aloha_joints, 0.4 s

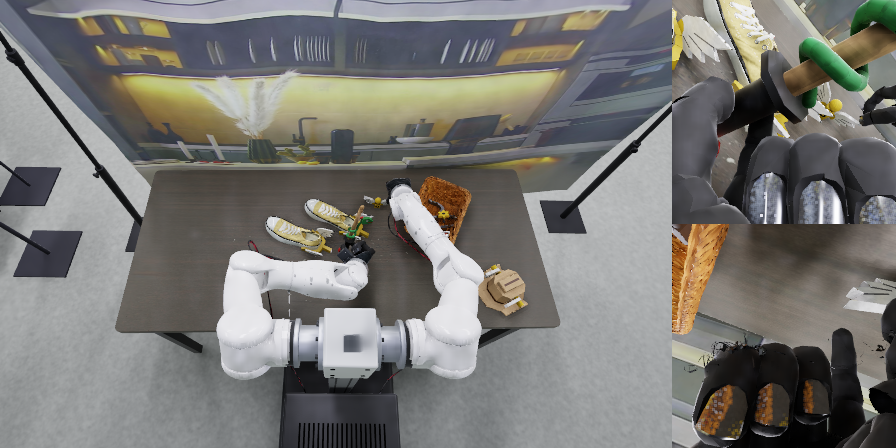R joints -42 -65 33 -55 -52 16 25, 640 -202 79, 3 30 -95, -95 30 7, 27, tips 2 -138 202, 4 -170 195, 2 -128 109, 15 -127 98, 24 -125 89. L joints 38 -75 12 -97 109 -27 -61, 421 -19 109, 63 65 -43, 58 -76 -30, 19, tips -10 145 189, -4 166 184, -18 123 105, -6 123 92, 0 126 80. Camera -151 42 1347, 47 -2 -88, 0 -100 2
[0.671, -1.302, 0.212, -1.692, 1.894, -0.473, -1.064, 0.21, -0.010, 0.145, 0.189, -0.004, 0.166, 0.184, -0.018, 0.123, 0.105, -0.006, 0.123, 0.092, 0.000, 0.126, 0.080, -0.733, -1.141, 0.574, -0.958, -0.916, 0.280, 0.445, 0.30, 0.002, -0.138, 0.202, 0.004, -0.170, 0.195, 0.002, -0.128, 0.109, 0.015, -0.127, 0.098, 0.024, -0.125, 0.089]

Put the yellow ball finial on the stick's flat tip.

[0.671, -1.302, 0.212, -1.692, 1.894, -0.473, -1.064, 0.00, -0.010, 0.145, 0.189, -0.004, 0.166, 0.184, -0.018, 0.123, 0.105, -0.006, 0.123, 0.092, 0.000, 0.126, 0.080, -0.732, -1.169, 0.575, -0.911, -0.921, 0.303, 0.412, 0.29, 0.002, -0.138, 0.202, 0.004, -0.170, 0.195, 0.002, -0.128, 0.109, 0.015, -0.127, 0.098, 0.024, -0.125, 0.089]
